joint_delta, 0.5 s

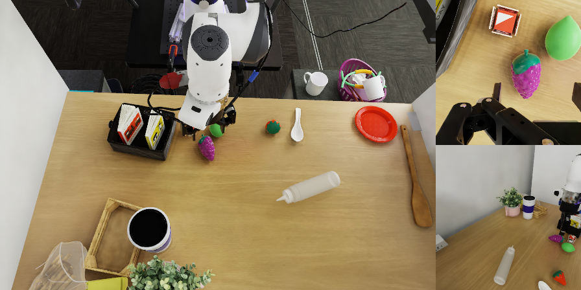R joints 4 16 -2 -128 2 144 -18, 552 13 91, 1 1 -100, -28 96 1, 81. Camera 949 -1 828, -44 5 -90, 1 100 5

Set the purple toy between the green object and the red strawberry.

R504509496512489490506499
